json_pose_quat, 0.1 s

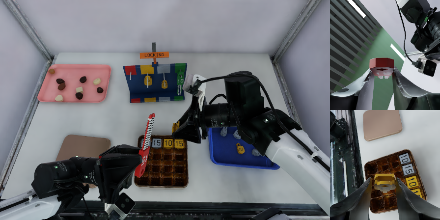R 247 -53 253, 10 93 -35, 93 -22 -31, 31. L 130 26 356, -15 -92 35, 63 -37 -69, 26. Camera 27 -23 737, 49 1 -87, 1 -100 0
{"right": {"position": [0.247, -0.053, 0.253], "rotation": [0.444, -0.696, -0.438, -0.355], "gripper": 0.031}, "left": {"position": [0.130, 0.026, 0.356], "rotation": [0.235, 0.249, 0.512, -0.788], "gripper": 0.026}}

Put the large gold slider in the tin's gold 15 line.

{"right": {"position": [0.240, -0.056, 0.222], "rotation": [0.436, -0.666, -0.478, -0.371], "gripper": 0.019}, "left": {"gripper": 0.000}}
